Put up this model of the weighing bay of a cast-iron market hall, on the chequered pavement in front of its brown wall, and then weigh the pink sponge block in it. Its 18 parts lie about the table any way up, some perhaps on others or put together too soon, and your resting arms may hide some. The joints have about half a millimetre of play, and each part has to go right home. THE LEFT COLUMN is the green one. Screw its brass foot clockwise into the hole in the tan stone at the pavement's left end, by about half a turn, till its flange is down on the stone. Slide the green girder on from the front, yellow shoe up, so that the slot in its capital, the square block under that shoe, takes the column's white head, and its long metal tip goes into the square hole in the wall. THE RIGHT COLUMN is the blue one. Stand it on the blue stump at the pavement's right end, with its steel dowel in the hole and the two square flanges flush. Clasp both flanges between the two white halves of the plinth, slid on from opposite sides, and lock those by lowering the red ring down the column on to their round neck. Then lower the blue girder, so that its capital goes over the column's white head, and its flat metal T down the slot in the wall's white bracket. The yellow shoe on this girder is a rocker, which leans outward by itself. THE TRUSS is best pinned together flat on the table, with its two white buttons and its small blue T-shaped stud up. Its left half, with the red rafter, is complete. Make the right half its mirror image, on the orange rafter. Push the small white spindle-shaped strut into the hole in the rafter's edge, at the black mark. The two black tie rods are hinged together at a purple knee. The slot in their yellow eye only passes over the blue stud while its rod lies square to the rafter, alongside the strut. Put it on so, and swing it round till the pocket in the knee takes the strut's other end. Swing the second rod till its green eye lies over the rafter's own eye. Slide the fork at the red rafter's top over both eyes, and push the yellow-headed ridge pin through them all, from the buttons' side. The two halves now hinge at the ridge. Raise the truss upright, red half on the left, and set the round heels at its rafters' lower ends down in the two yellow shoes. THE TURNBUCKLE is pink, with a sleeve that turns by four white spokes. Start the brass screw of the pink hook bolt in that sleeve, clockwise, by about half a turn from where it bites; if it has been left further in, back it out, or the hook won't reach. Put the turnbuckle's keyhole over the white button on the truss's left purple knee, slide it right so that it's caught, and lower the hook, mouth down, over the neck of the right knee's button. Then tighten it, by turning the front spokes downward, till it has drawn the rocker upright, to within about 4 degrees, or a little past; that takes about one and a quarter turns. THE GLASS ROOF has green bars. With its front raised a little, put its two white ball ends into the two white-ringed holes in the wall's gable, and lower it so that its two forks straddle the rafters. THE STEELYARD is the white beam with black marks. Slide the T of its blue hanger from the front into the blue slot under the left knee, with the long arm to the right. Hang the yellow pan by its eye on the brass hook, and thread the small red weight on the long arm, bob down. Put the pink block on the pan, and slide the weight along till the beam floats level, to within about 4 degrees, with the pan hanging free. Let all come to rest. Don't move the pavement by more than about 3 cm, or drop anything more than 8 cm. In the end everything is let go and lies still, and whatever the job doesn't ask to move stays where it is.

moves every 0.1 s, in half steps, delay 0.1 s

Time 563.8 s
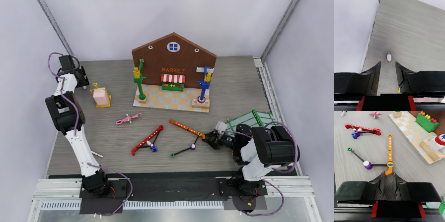C560 R539737351416527547549499587023 L376729431479577561595500532043

L499522511
L497510511502496499500
L497510511
L497510509
L499510509
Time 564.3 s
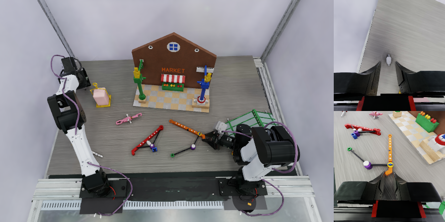C560 R539737351416527547549499587023 L376733432479577560594500534043

L498514507
L498514507
L500512506
L500506506
hold
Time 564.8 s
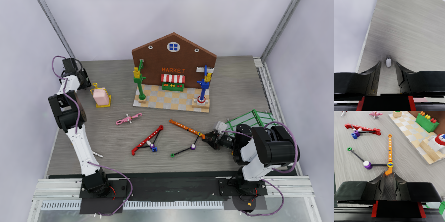C560 R539737351416527547549499587023 L376736433478577560594500535043

hold
hold
hold
hold
L500500500500500500460
L500500500500500500460
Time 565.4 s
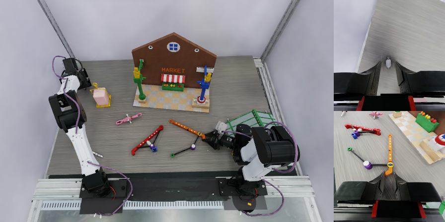C560 R539737351416527547549499587023 L376736434478577560594500535036

L500500500500500500470
L500500500500500500485
L500500500500500500485
L500500500500500500485
L499462498
L501422497
